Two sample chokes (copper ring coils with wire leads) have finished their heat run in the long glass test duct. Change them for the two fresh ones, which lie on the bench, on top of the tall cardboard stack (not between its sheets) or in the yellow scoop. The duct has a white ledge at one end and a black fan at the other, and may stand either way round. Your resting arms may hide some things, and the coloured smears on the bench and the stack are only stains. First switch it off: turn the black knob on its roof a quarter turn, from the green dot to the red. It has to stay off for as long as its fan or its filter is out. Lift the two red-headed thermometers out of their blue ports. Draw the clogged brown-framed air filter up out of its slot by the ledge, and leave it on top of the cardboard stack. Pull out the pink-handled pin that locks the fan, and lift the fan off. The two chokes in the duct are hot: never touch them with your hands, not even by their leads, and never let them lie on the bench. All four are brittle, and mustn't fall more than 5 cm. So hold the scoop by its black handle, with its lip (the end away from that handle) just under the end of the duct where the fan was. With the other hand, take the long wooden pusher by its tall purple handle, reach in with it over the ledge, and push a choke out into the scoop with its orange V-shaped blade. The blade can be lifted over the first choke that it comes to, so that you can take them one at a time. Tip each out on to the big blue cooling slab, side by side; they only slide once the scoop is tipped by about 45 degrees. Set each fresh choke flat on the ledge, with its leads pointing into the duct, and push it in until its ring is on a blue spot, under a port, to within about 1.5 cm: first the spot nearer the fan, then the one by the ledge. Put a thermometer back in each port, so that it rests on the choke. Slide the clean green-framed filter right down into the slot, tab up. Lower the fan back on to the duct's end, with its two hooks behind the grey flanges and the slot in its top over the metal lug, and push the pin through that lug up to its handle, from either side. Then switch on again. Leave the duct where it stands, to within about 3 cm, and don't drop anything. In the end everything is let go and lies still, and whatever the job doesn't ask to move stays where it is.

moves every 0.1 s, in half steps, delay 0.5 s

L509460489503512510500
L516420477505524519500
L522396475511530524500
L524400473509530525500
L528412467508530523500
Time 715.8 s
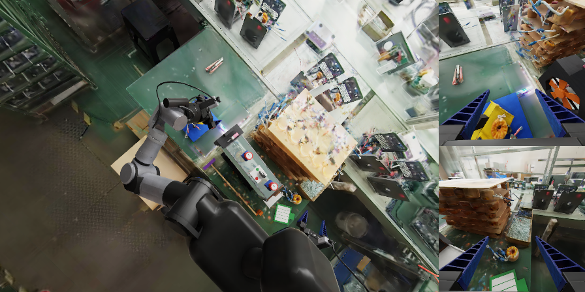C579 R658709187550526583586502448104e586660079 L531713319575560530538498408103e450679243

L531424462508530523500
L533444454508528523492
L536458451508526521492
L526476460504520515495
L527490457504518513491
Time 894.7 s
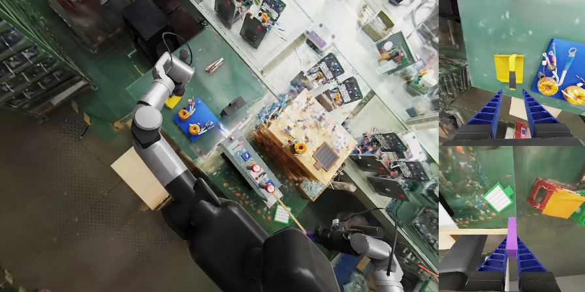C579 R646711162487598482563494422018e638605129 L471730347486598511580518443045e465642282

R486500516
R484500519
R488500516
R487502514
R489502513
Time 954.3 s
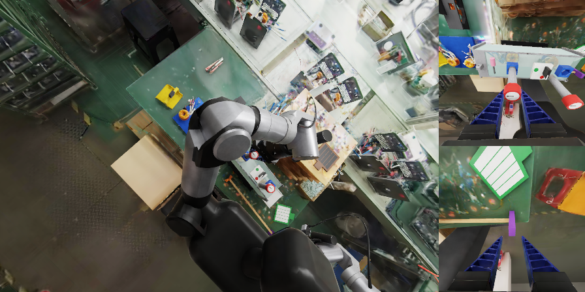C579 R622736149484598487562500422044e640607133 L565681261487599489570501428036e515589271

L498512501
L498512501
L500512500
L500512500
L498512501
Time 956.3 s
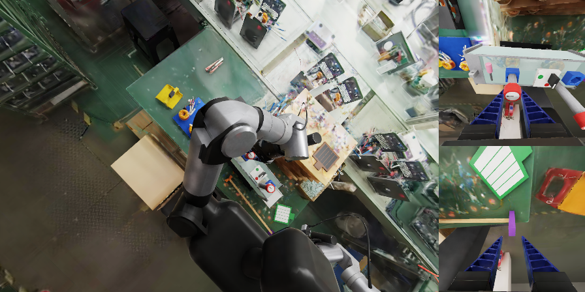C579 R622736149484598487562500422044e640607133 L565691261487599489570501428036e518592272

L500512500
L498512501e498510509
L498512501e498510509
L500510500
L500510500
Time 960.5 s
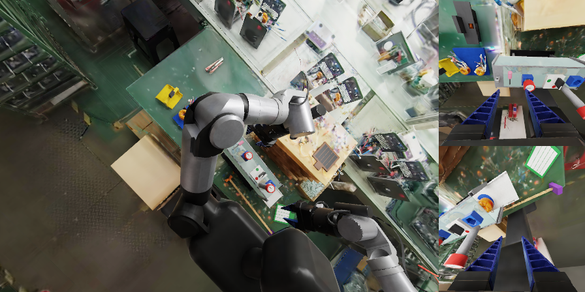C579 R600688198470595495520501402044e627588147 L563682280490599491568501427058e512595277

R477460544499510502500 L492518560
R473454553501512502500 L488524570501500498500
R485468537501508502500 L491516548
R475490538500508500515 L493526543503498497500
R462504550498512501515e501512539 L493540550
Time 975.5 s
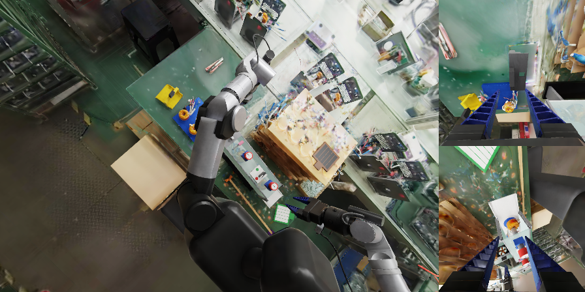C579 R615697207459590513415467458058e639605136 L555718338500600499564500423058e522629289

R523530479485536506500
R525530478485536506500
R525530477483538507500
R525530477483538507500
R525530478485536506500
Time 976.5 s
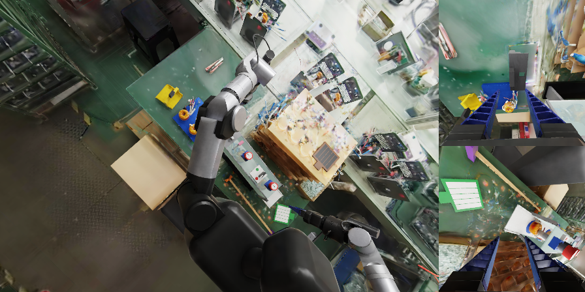C579 R626712197456588517417453529058e640609130 L555718338500600499564500423058e522629289

R528534474482536503500
R527536472482536503500
R528536474482536503500
R529536471482534501500
R529536471482534501500
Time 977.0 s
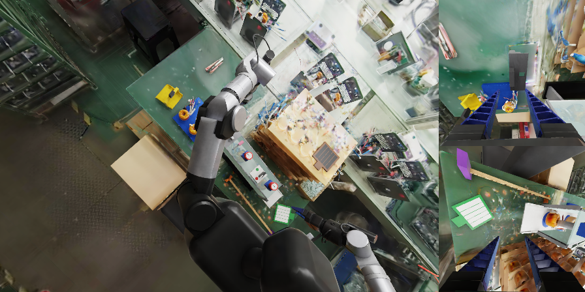C579 R633719191457588519435455561058e640610130 L555718338500600499564500423058e522629289

R529538471482536501500
R531540471481536499500
R531538469481534499505
R531538469481534499505
R533540468481536497500
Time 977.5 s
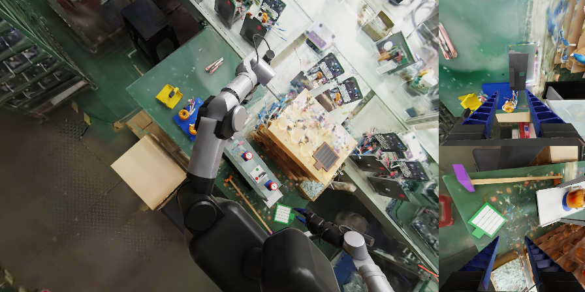C579 R640728185462590519460465585058e641612133 L555718338500600499564500423058e522629289

R533540468481536497500
R531538469482532497500
R528534474484526496500
R523528477487520497500
R513516486493510498500
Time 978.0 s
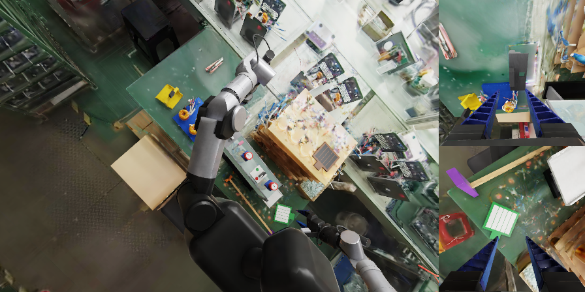C579 R647737178467593515491481598062e643614138 L555718338500600499564500423058e522629289

R511512487495508497500
R511514489493510498500
R511516487493510498500
R509512489493510498500
R507510490493508498500
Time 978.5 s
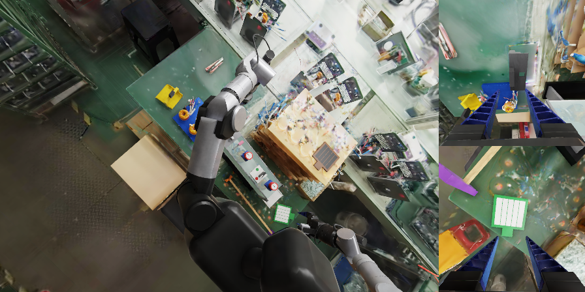C579 R654745172473596511514493599062e644617144 L555718338500600499564500423058e522629289

R510510491495506497500e503510497
R510512491496508499500e502510493
R507510496498508499500
R504504499
hold
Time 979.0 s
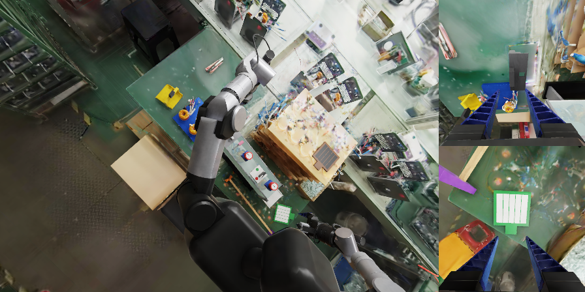C579 R656748170475597508523498597062e645619146 L555718338500600499564500423058e522629289

hold
hold
hold
hold
hold
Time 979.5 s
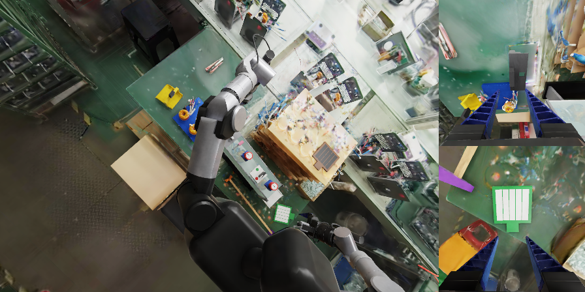C579 R657750169477597507527500596062e645620147 L555718338500600499564500423058e522629289

R500506500
R500512500
R500514500
R501514502
R501514504
R501514504
R501514504
R501514502
R501512502
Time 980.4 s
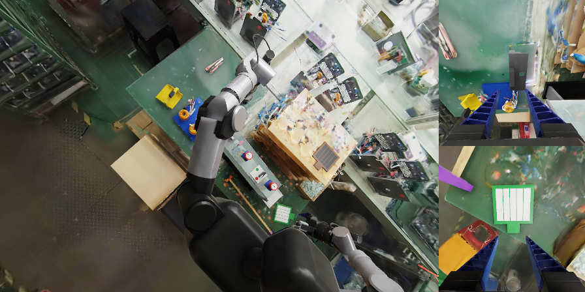C579 R657752168477597506528500596062e645622147 L555718338500600499564500423058e522629289

R501512502
R501514504
R501514504
R501514504
R501514504
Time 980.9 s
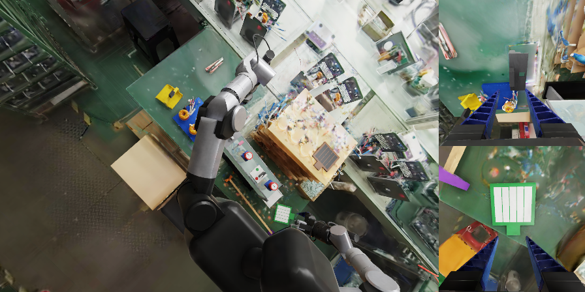C579 R657755168477597506528501596062e646625148 L555718338500600499564500423058e522629289

R501514502
R501514502
R501514502
R501512504
R501510502
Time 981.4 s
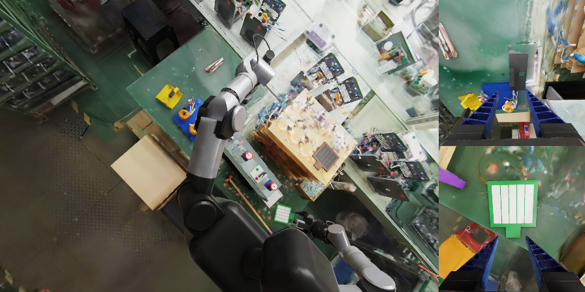C579 R657759168477597506528501596062e646628149 L555718338500600499564500423058e522629289

R501510502
R501510502
R501510504
R501510504
R500500500
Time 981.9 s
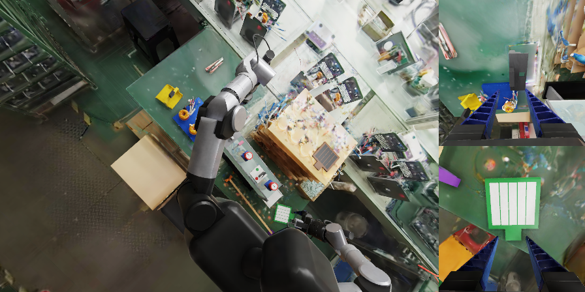C579 R657762168477597506528501596062e646631149 L555718338500600499564500423058e522629289

R500500500
hold
hold
hold
R501498502
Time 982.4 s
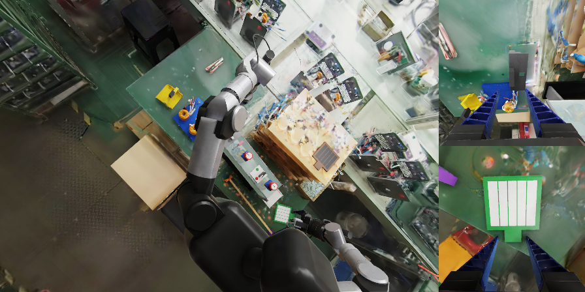C579 R657763169477597506528500596062e647632150 L555718338500600499564500423058e522629289

R501498504
R501498504501500502461
R501498502501500502461
R501500502500500500474
R500500500500500500488
R500500500500500500488
R500500500500500500488
hold
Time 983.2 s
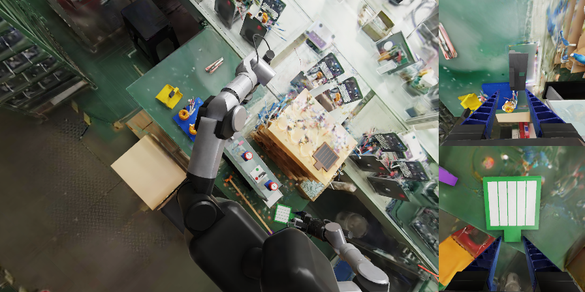C579 R657763169476597506527500596042e647631149 L555718338500600499564500423058e522629289

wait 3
R502458499502498499490
R504418499506496498490
R518402499515486496490
R522408498524476495490
R524412497528474494490
R521416500529474492490
R513422509529474492490
R506428513529474494490
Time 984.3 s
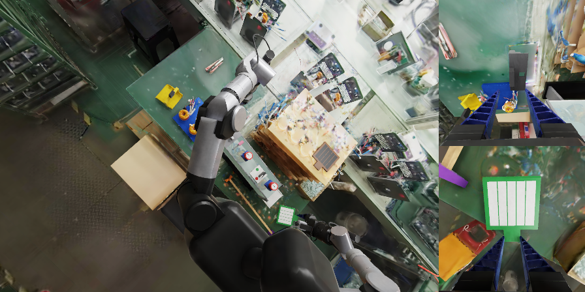C579 R659752169477597509523496597036e645624144 L555718338500600499564500423058e522629289

R495434518529474494490
R488438518529474492490
R477442523531474491490
R473446524531474491490
R470450525531474491490
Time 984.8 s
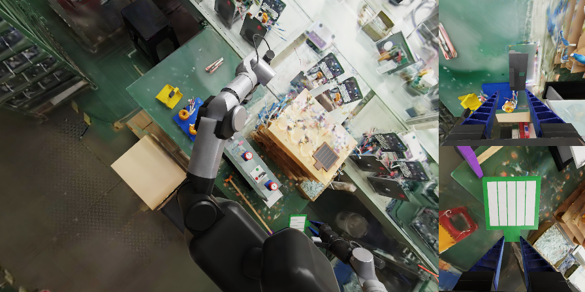C579 R663731168479594527498472596036e639614121 L555718338500600499564500423058e522629289

R470450527530474489490
R466454528528474490490
R464456529528474490490
R463458531528476490490
R464460533530476488490
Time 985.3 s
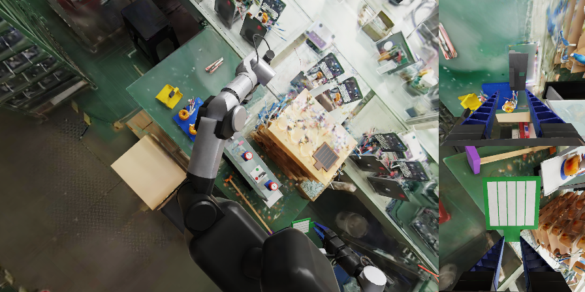C579 R659717172477586545473450582036e631617103 L555718338500600499564500423058e522629289

R460462534530474488490
R457466533528474488490
R458470535527476486490
R456470537527476486490
R456470537527476486490
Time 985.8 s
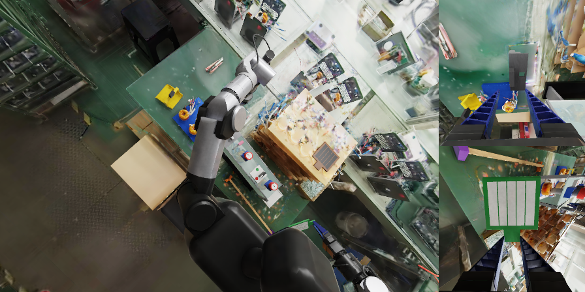C579 R650706179472575560450436558036e624623094 L555718338500600499564500423058e522629289

R458470537527476486490
R456470535527476486490
R455468533529476486490
R453466534529476486490
R454468536527478484490
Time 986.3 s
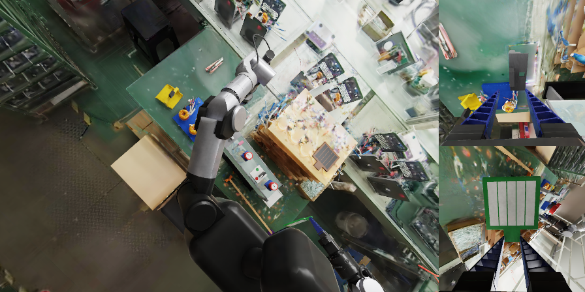C579 R640697188466563570431433526036e621628090 L555718338500600499564500423058e522629289

R454466536528478482490
R455466533528478482490
R455466531528478482490
R453466532528478482490
R453466532528478482490
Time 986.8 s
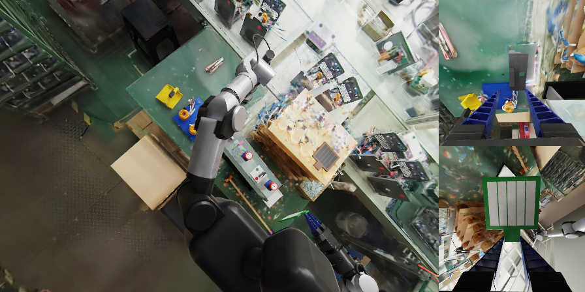C579 R629690197459550576419442494036e621635090 L555718338500600499564500423058e522629289

R453466532530478481490
R453466532530480481490
R451466532528480482490
R453464532528478480490
R453464532528478480490
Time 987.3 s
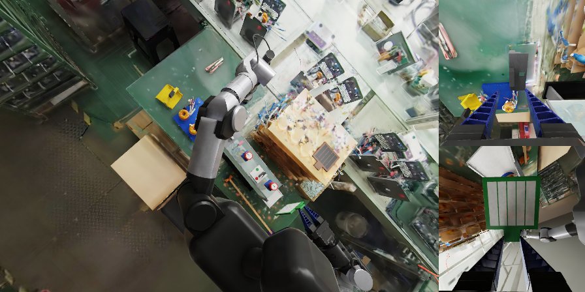C579 R618681205451538579414462465036e622644091 L555718338500600499564500423058e522629289

R469484521520486488490
R484502509509494495490
R491510505504496499490
R491508507506496498490
R493510506505498496490
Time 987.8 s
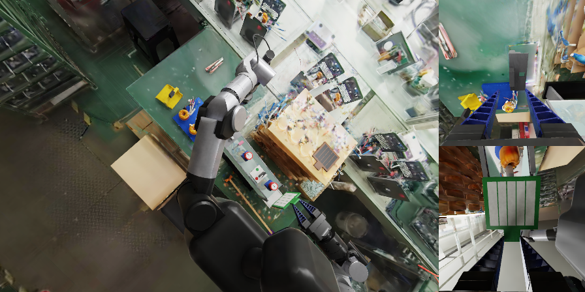C579 R606673213442528577419490443036e625653096 L555718338500600499564500423058e522629289

R495506504
hold
hold
hold
hold
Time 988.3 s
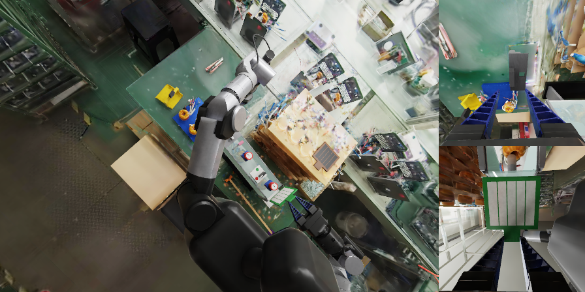C579 R603673216439525576422499438036e626659100 L555718338500600499564500423058e522629289

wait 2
R498504501
R498508499
R498512499
R500514500
R500512500
R502512499
R501514498
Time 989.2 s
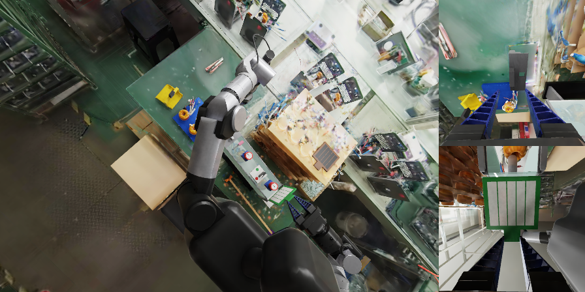C579 R602674216439524576422500437036e626660100 L555718338500600499564500423058e522629289

R499514498
R499514498
R502514499
R502516499
R502514499
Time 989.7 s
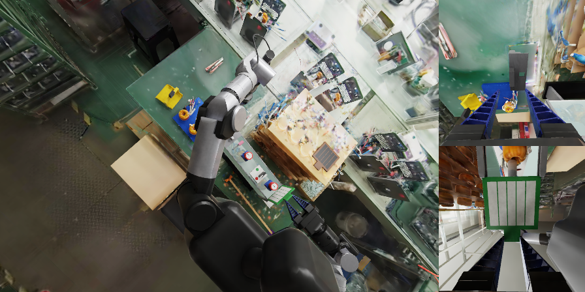C579 R602677216439524576422500437036e625661100 L555718338500600499564500423058e522629289

R502514499
R500514500
R500514500
R502514499
R501514498
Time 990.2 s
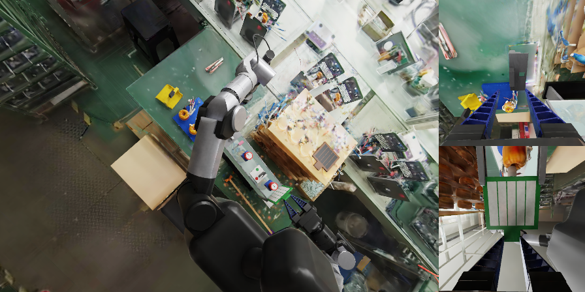C579 R602681216439524576422500437036e625663100 L555718338500600499564500423058e522629289

R501514498
R502516499
R502516499
R500514500
R500514500
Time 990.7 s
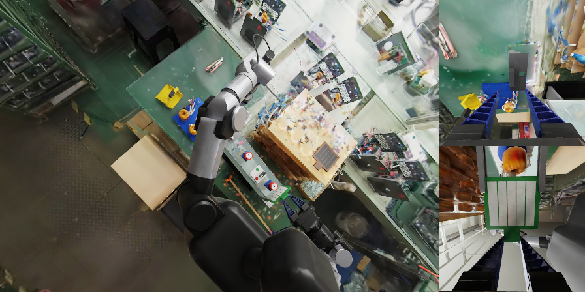C579 R601684216439524576422500437036e624665101 L555718338500600499564500423058e522629289

R501514498
R501510498
R502512499
R502516499
R501516498
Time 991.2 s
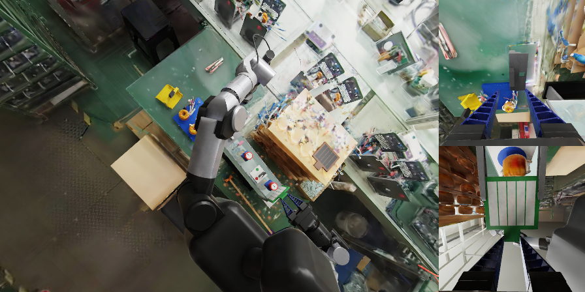C579 R601687216439524576422500437036e623667101 L555718338500600499564500423058e522629289

R499514498
R500514500
R502516499
R501516498
R501516498
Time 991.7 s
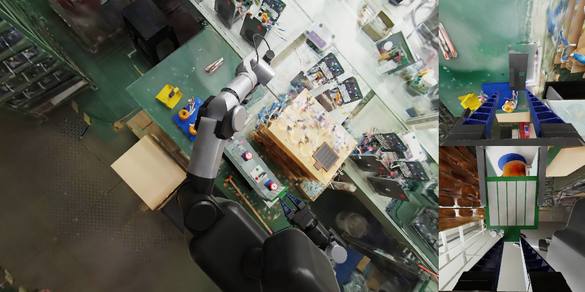C579 R602690216439524576422500437036e623668102 L555718338500600499564500423058e522629289

R499514498
R500516500
R502516499
R501516498
R499514498
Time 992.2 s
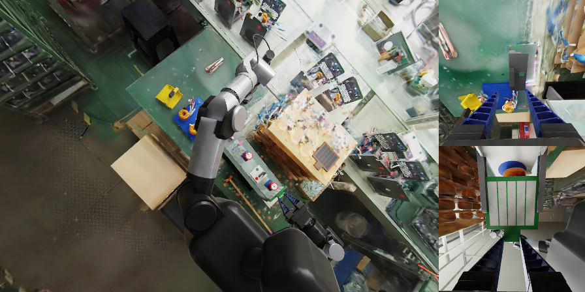C579 R602693216439524576422500437036e622670102 L555718338500600499564500423058e522629289

R499514498
R501510498
R501510498
R500514500
R500516500
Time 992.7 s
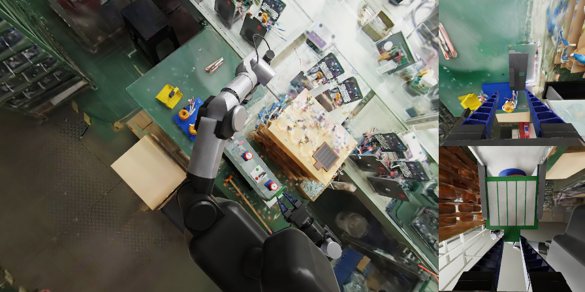C579 R602697216439524576422500437036e621672103 L555718338500600499564500423058e522629289

R499514498
R499510498
R499510498
R501512498
R501514498
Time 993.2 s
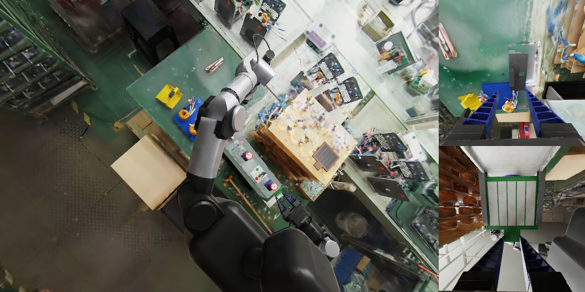C579 R602700216439524576422500438036e620673103 L555718338500600499564500423058e522629289

R500512500
R500510500
R500500500
hold
hold
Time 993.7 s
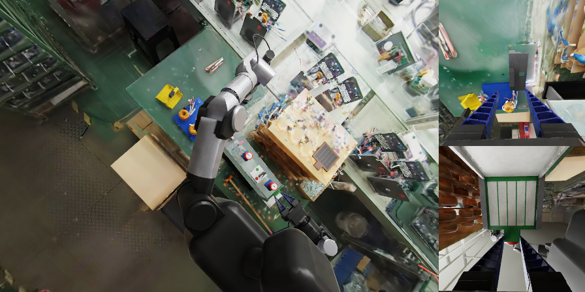C579 R601702216439524576422500437036e620674104 L555718338500600499564500423058e522629289

hold
hold
R500502500500500500526 L500520500502500499482
R500502500500500500526 L500542500502500499482
R500500500500500500518 L493552498498500501490
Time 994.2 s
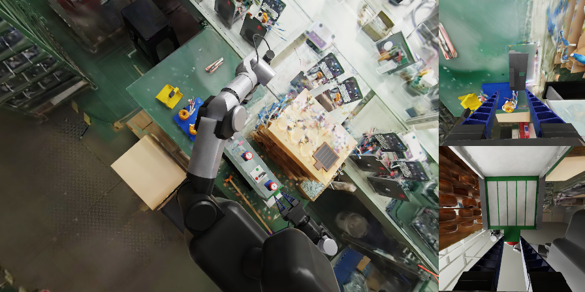C579 R601702216439524576422500437036e620675104 L555718338500600499564500423058e522629289

L496552501
L499550504
L501550502
R514496482 L501528502502500499460
R524492468 L501508502502500499460
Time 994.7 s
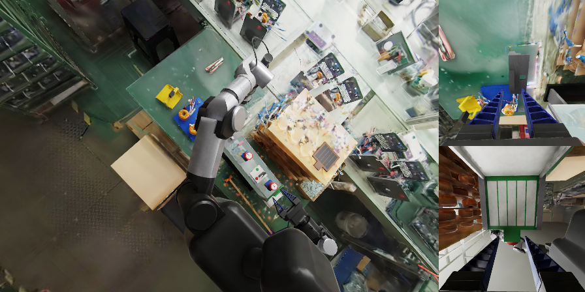C579 R601702217439524576422500437059e620675104 L555723337500600500563500423041e523631289

R530494467 L501498502500500500474
R518498483 L499500502500500500487
R515498486 L500500500500500500487
R516496481 L500500500500500500487
R517496481
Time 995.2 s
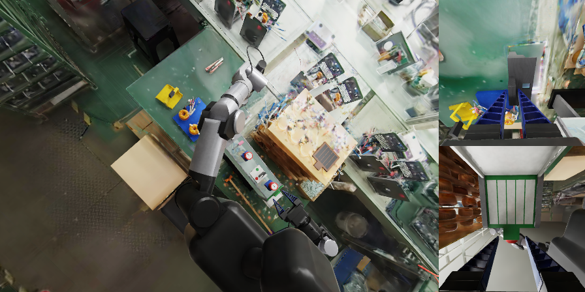C579 R602701214439523576422500437060e620674103 L555733338500600500563500423020e525640289

R513498486
R511498489
R509498489
R509500489
R507500490
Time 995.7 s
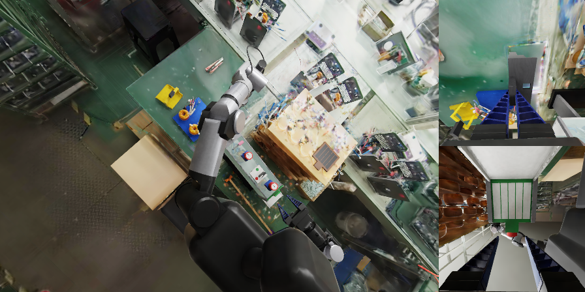C579 R607700210439524576422500437060e620671101 L555733338500600500563500422014e525640288

R509498489
R508498492
R505500496
hold
hold
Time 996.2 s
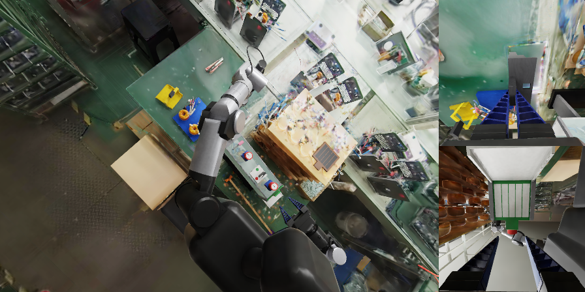C579 R609699207439524576422500437060e619670100 L555733338500600500563500422014e525640288

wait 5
L498460494
L497422488
L494402472
L487406447
L478412436
L470418431
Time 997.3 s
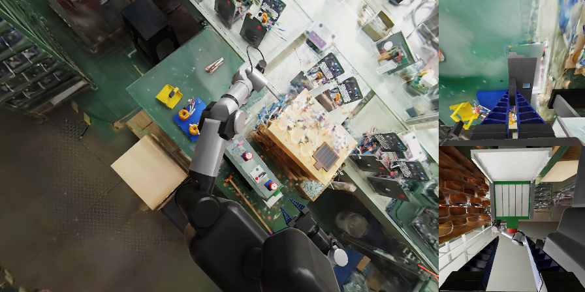C579 R610699206439524576422500437060e620670100 L555732337499600500563500423014e524637288

L456430425
L447440421
L452454430
L461462440
L462464446
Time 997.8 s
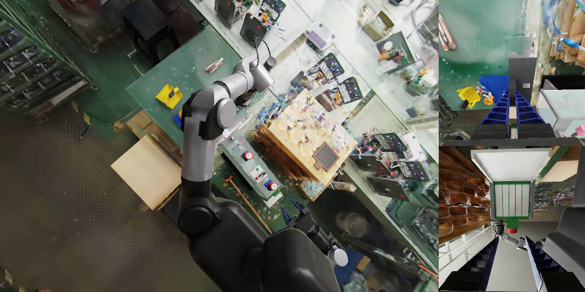C579 R610699206439524576422500437060e620670100 L551710327500600500564500423014e509615288

L476478467
L485480463
L482476449
L486476450
L507488459
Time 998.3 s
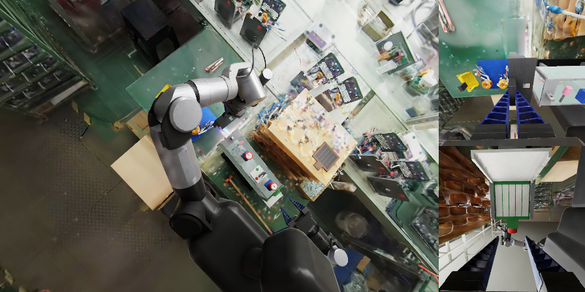C579 R610699206439524576422500437060e620670100 L538696311499600500564500423014e488605283

L521496465
L522498469
L514498482
L513500486
L514500484
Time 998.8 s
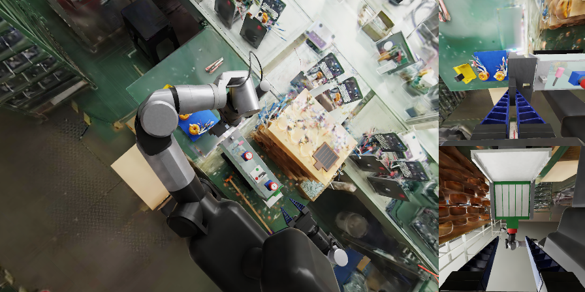C579 R610699206439524576422500437060e620670100 L534691300499600500564500423014e478606280

L514500484
L513500486
L511500489
L509500489
L510500491
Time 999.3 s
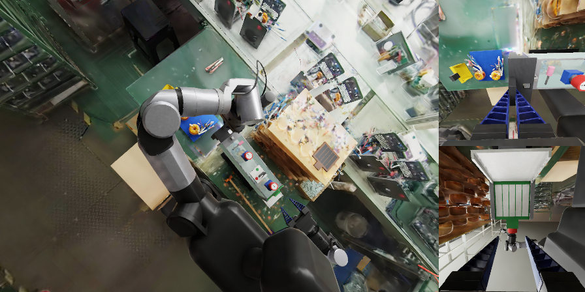C579 R610699206439524576422500437060e620670100 L537691295499600500564500423014e480605280

L510498491
L508500492
L507500494
L503500497
hold
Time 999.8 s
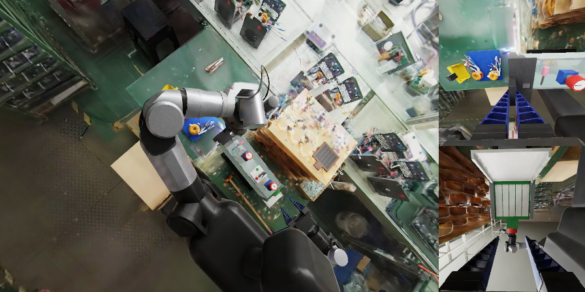C579 R610699206439524576422500437060e620670100 L539691292499600500563500423014e481604280

hold
hold
hold
hold
hold
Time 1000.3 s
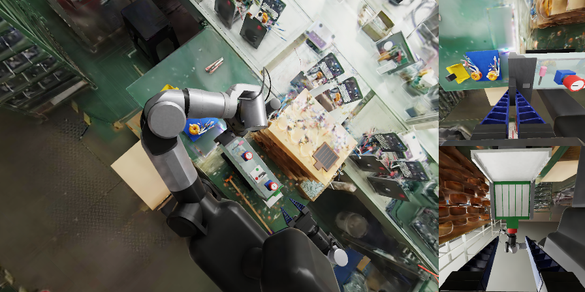C579 R610699206439524576422500437060e620670100 L541691291499600500563500423014e482603280

hold
L503502497
L505506495
L502508493
L503508495
L501510498
L498510499
L496512499
L498512499
L498514501
L498512501
